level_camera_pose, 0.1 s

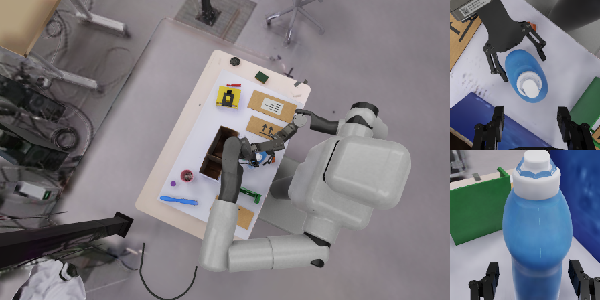R 169 1156 181, -73 26 -64, -66 0 75, 72. L 130 1000 165, 34 94 7, 20 0 -98, 56. Camera 1240, 0 98 19, 100 0 0
R542789295427526436434500575072 L533750291534594507520500402056

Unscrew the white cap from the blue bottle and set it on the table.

R542789295427526436434500575068
